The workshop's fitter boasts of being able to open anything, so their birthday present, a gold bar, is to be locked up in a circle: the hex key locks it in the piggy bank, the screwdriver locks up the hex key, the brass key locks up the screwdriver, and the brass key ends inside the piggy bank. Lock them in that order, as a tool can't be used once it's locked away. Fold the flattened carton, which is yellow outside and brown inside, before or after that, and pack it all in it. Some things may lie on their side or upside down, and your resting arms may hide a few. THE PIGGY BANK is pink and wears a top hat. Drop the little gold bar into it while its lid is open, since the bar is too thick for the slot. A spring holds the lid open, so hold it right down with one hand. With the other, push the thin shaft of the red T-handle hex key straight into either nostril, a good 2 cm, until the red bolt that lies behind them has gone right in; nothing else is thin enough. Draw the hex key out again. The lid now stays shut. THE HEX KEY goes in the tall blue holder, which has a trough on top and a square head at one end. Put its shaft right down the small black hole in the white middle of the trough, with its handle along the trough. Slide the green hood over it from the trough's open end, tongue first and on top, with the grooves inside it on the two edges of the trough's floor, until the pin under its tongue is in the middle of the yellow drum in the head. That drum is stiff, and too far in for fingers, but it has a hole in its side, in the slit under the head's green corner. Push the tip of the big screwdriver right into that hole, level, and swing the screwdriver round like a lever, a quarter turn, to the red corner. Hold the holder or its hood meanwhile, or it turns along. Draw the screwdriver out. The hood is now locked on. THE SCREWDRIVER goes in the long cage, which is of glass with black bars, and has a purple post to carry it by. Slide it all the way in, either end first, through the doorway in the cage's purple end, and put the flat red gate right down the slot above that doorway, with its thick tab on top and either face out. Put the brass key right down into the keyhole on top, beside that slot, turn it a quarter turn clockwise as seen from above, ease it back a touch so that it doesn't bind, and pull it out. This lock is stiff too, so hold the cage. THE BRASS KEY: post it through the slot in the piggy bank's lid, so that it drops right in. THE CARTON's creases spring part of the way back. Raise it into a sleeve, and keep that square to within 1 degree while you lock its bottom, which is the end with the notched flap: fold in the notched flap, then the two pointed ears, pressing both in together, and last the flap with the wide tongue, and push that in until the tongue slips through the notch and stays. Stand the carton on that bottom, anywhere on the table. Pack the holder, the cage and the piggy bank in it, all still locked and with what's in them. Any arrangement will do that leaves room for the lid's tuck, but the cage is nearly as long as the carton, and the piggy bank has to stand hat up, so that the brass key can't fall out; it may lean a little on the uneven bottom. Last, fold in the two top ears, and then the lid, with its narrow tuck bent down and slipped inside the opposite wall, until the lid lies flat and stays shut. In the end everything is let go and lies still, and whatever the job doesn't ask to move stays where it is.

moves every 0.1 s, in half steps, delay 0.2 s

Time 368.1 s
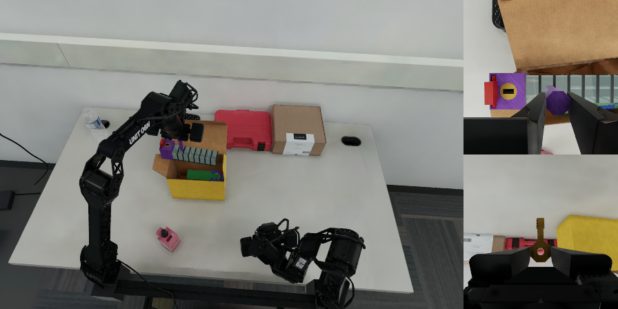C557 R533747333484559579402498482026 L459705399505596528599499486018

L508502503500492500490
L508504503500492500490
L508504503502492500490
L508502503502494498490
